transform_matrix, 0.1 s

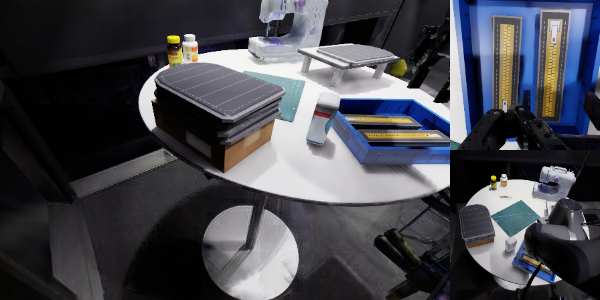R 404 -14 119, -2 1 -100, -87 49 2, 61. Camera 289 508 273, 64 -44 -63, -54 -84 4
matrix: -0.493 -0.870 -0.021 0.404 -0.870 0.493 0.011 -0.014 0.001 0.024 -1.000 0.119; gripper: 0.061

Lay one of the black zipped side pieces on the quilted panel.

matrix: -0.506 -0.863 0.004 0.395 -0.863 0.506 0.003 -0.012 -0.004 -0.002 -1.000 0.121; gripper: 0.060
